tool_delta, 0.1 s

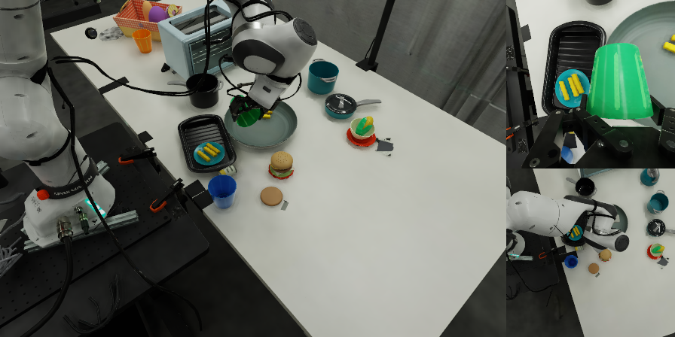R -18 657 716, -38 90 21, 87 27 41, 78. Camera 791, 0 78 62, 100 0 0

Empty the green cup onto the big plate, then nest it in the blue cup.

R477469487499477516460
